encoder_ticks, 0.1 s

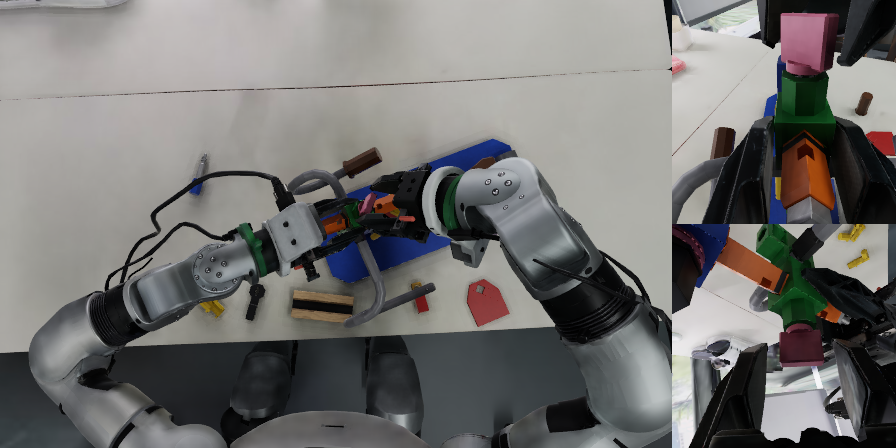R joints -135 -65 103 9 -80 -53 -49, 287 -36 265, 11 66 -75, -91 36 18, 35. L joints -59 65 -42 -32 -82 27 -2, 281 -19 219, 40 -88 -25, -91 -42 0, 26. Camera 176 -7 862, 15 2 -99, 3 -100 -1
508,1311,3216,2151,1138,1443,1489,35,1371,2783,1574,1688,1120,2351,2028,26

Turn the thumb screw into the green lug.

509,1311,3215,2151,1139,1443,1490,32,1371,2783,1574,1688,1120,2351,2028,0
